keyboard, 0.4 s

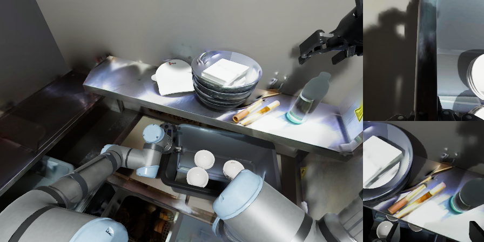R 366 241 458, 1 87 50, 100 -1 0, 87. L -32 809 552, 22 91 36, 97 -16 -20, 10. Camera 974, 1 72 69, 100 -2 0

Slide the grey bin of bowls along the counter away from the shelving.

L> d20 s4 x10
